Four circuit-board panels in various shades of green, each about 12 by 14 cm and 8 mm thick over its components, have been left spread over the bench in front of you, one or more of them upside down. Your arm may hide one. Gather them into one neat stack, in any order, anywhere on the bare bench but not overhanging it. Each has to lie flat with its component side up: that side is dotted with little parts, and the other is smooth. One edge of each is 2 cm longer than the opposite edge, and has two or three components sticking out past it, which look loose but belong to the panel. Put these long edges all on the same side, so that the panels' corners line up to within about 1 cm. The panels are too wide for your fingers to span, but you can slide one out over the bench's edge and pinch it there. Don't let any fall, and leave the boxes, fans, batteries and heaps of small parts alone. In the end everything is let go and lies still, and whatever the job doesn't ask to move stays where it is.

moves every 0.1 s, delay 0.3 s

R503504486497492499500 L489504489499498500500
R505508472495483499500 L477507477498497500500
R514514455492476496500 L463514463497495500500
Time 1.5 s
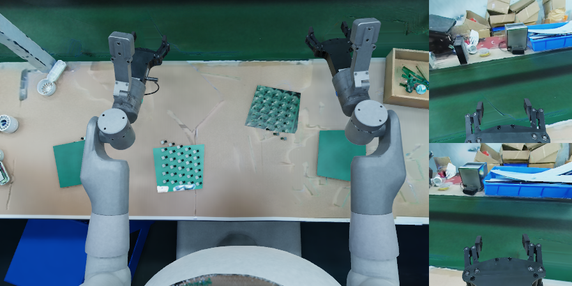C578 R556675354486527595599500515072e570670212 L449676353513526596599503486071e434671212

R516517445491472495500 L457516455497494500500
R519519441491471493500 L455518451495494500500
R519520441491470492500 L456517450494494500500
R519521441491470491500 L457517448493493501500
R519521442492471491500 L458517446492493501500
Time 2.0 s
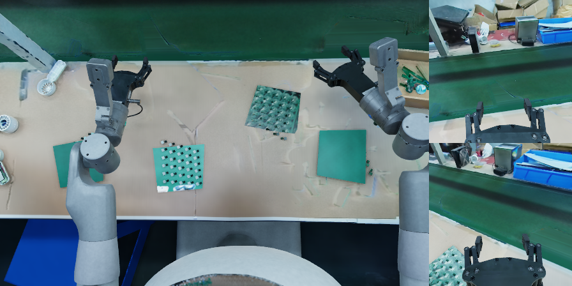C578 R558680335452538579586501552071e592662203 L435681338507530595600501492071e431669197

R518522442494471491500 L461517445491493500500
R518522442495470490500 L462517444489492499500
R516524443495470489500 L466517442487492499500
R515524446496471489500e527462511 L468516442487492499500
R511520463498480493500e522466511 L471517443486491498500
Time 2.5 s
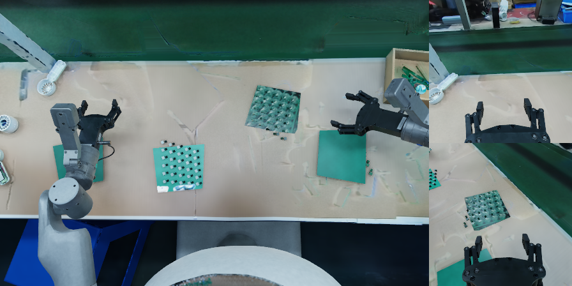C578 R566690305426555538545499589071e613644200 L414689312496542591600501504071e430661175

R509516477498489495500 L473518444484491498500
R503508491499496498500 L483513462489494498500
R501503498e508486507 L490510479494497499500
Re507486506 L496506492
R502501498 L498503496
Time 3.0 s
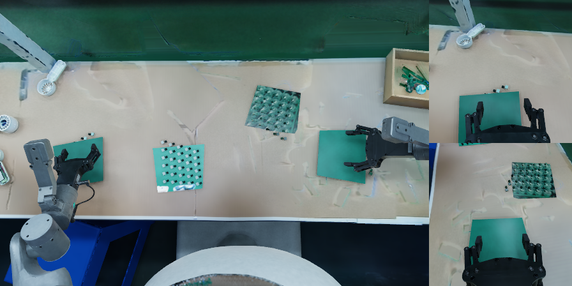C578 R571699286425565509512500599071e622632203 L401697287487562578599500517071e434651160

hold
hold
hold
hold
R491501501499500497500 L497501508497500500500
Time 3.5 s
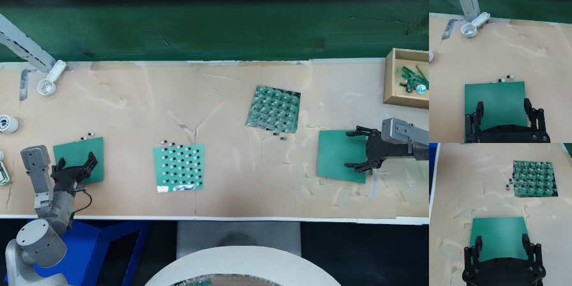C578 R571699285425566508511500599071e624628205 L399699282485566574598500520071e434650159

R483501502499500495500 L494501516495500499500
R472502504499500488500 L491500530489500498500
R466505505498501481500e504493516 L488504535482501497500
R463508504499500480500e499503522 L488504540483502497500
R466513504499499481500 L487509537483501497500
R471516504499499491500 L489517526489501500500e441476538
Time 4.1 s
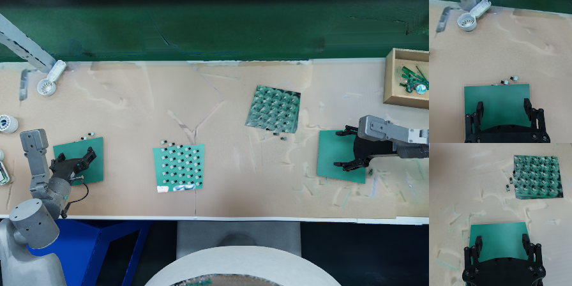C578 R564701286435576507513501599071e624629206 L396702287487577563598499520071e426655169

R478517504 L489523517494501502500e461479524
R492519502 L493521508
R497516501 L499517502
R500508501e500499503 L499509501
R501504500e502496503 L499503501e493494502
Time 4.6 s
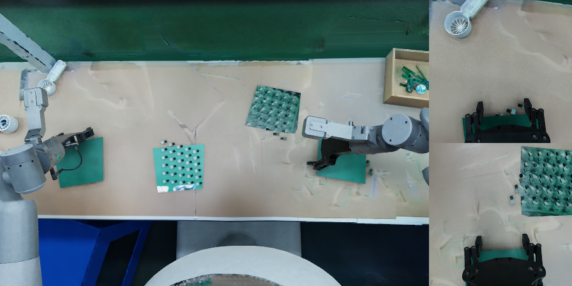C578 R551709288452587505512501599071e621635214 L392709300491587548598500519071e402652190

R503504499 L500502499e493494501
R503504499 L499502498
R503504499 L500502498
R503504499 L500502498
R503504499 L500502498
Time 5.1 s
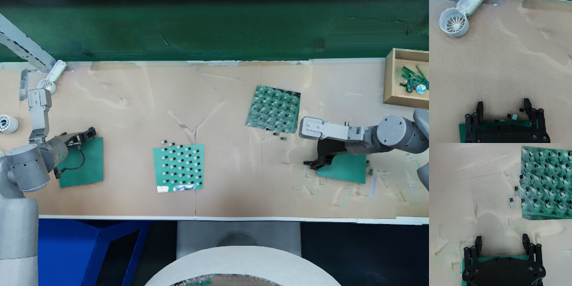C578 R550711288451587506512500599072e620635215 L392712301491587549598500519071e400651191

R503504499 L500502498
R508502498 L501501494
R513499498 L502500489
R519500500500506498500 L505500484499504499500
R521500502500512499500 L507500483499509499500e476466486
R524501501500517500500 L506500478499513501500e470454484
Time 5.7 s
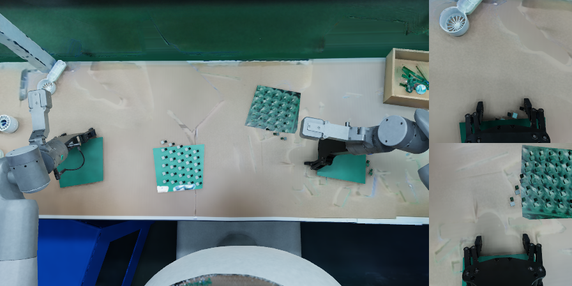C578 R550711288451587506512500599072e620635215 L392712301491587549598500519071e400650190

R528502501499520499500 L507501474499516502500
R531503498499522499500 L504502466499509501500
R530501497499523499500 L500501460
R531503492499523499500 L501501458
R529503490499523499500 L501501458
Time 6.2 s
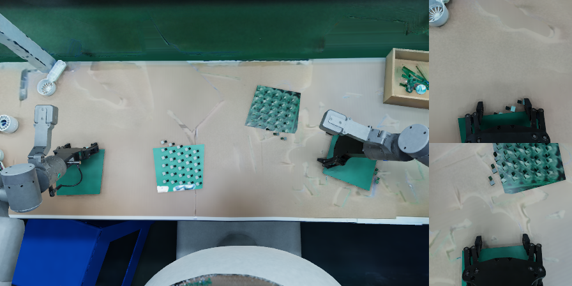C578 R562711290454587519538500593072e624628207 L395712290499587549600500501071e392635181

R531503480498515500500 L503501466499507499500
R531502473499507500500 L506501472499514499500
R532503475499513499500 L502501481499510500500
R529503480498521500500 L499501487
R526502483499523501500 L498485491511501498500
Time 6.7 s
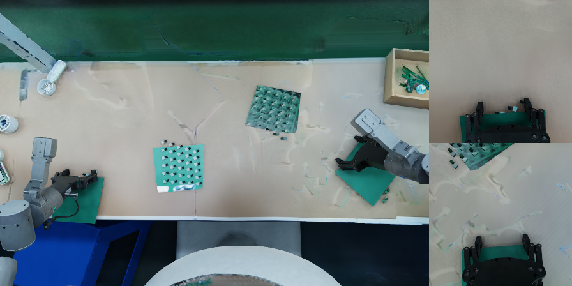C578 R577710286463587533567500575072e624623193 L397712272504587549600499493071e396624166

R525501483500523500500 L497470492522501495500
R522501481499524500500 L492467482522492483500e549502457
R520500480499523500500 L489470475518486472500e550513466
R517500480500521500500 L484475474512481467490
R515500480500519501500 L485480473506481465490
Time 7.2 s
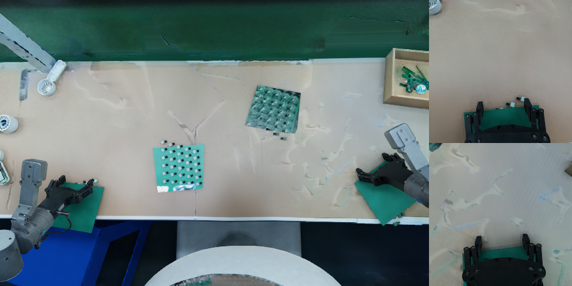C578 R591711277478587543588500547072e615624174 L397704266513576564599494487071e402617157

R509501483500511501500 L488486470501482465487
R505500488500505500500 L489490467499482465492e522510493
R503486489510503502500 L491495465498481465490e524513493
R503471489521503505500 L491497467498479465494
R506471474522512515500 L493508466496480465495
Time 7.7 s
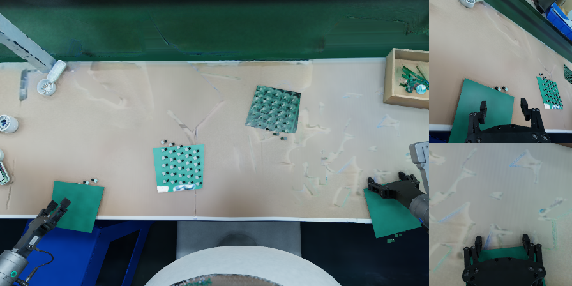C578 R597711269490587548598501520072e603628161 L393694253529553580581442509060e417619147

R508475466520520523500 L495517465495481465500
R512482462514524528490 L497533473496485474500e503519506
R511485462510524531490 L498545482498489483500e498526511
R511489463506523533487e458499491 L500535495500494492500
R510492463504521534493e467500495 L500523502
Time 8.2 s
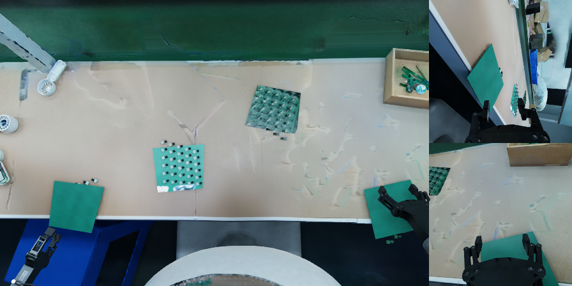C578 R598698260483562577597523503071e581620144 L390698233529539587518408535050e424624145

R510496465503520535490 L498508505
R509501464501519536493 L498501504
R508512464498517536493 L498498503
R507520466497516536500 L499498503e493495501
R505534474497513530500 L499498503e492494501
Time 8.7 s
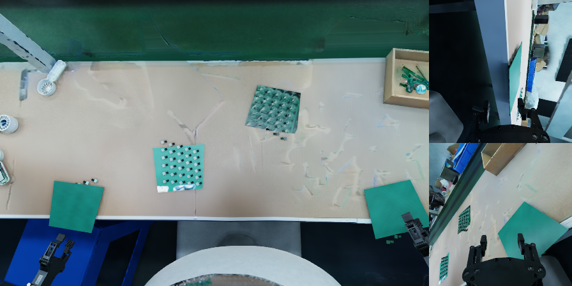C578 R601692243482542589560576476054e564619140 L390711229527537589505407538049e423631149

R503545482496509523500
R501536493498505512500 L499499502
R500523500500501503500 L499499502
R500511502
R500504501
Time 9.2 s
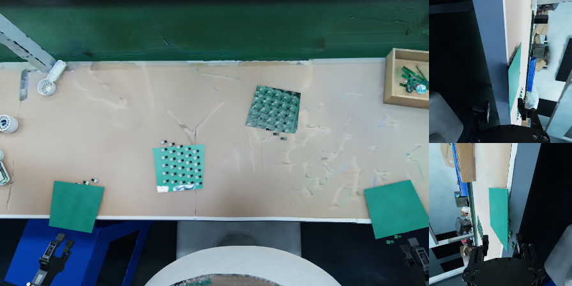C578 R604706229482538591509593463049e566623142 L390711230527537589505407537049e422630149

hold
hold
hold
R502502507500498500491
R503504514500495500491
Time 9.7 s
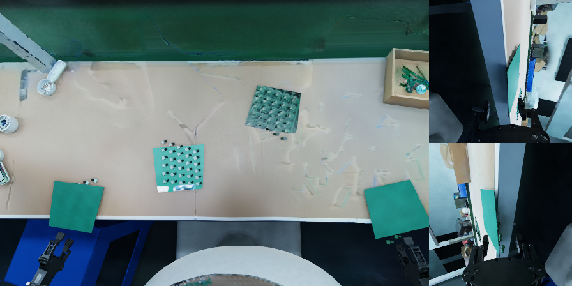C578 R604710230482537591507593464049e568627144 L390711230527537589505407537049e422630149

R502504520500496500488
R500504522500498500493
R498501518
R498500514
R499500507500500501465
R499499503500500501465e504497500
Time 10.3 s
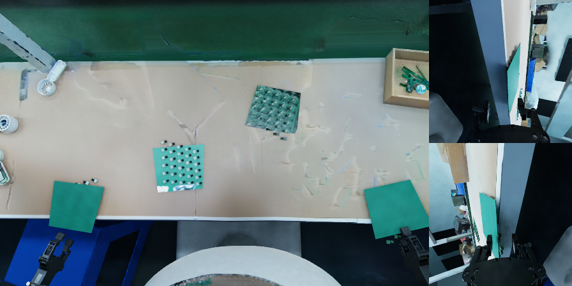C578 R605712237478538590509593464035e572630146 L390711230527537589505407537049e421630149

R499499501500500500477e504496499
R499502499499500500488
R499502499499500500488
R499502499499500500488
R500500499
